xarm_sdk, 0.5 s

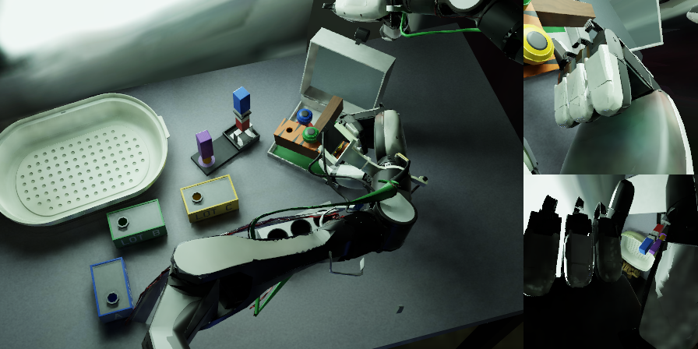R 620 -264 201, -2 9 -100, -76 -65 -5, 35, tips 41 103 69, 45 43 74, 24 75 5, 38 73 -10, 51 70 -25. L 479 -149 83, 38 30 -88, 63 -78 0, 37, tips 34 -100 76, 37 -37 79, 22 -73 12, 37 -72 -1, 51 -71 -14. Camera -18 164 1008, 46 -17 -87, -35 -94 0
right.set_servo_cartesian([619.7, -264.3, 200.6, -177.4, 4.6, -49.4])
right.set_gripper_position(300)
right.move_thumb(41.2, 103.0, 69.1)
right.move_index(45.1, 43.2, 74.1)
right.move_middle(24.1, 75.0, 4.9)
right.move_ring(38.0, 72.6, -9.9)
right.move_little(50.8, 69.5, -25.4)
left.set_servo_cartesian([478.9, -149.0, 83.0, -180.0, -28.9, 38.9])
left.set_gripper_position(325)
left.move_thumb(34.2, -100.0, 75.9)
left.move_index(36.6, -37.4, 78.5)
left.move_middle(22.0, -72.8, 12.2)
left.move_ring(37.0, -72.0, -0.6)
left.move_little(51.4, -70.6, -13.8)

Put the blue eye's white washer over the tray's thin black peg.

right.set_servo_cartesian([634.1, -264.3, 191.4, -179.6, 5.2, -49.6])
right.set_gripper_position(356)
right.move_thumb(41.2, 103.2, 69.1)
right.move_index(45.1, 43.7, 74.0)
right.move_ring(38.1, 72.7, -9.8)
left.set_servo_cartesian([482.6, -152.8, 57.7, -180.2, -29.9, 40.0])
left.set_gripper_position(167)
left.move_thumb(34.2, -100.1, 75.9)
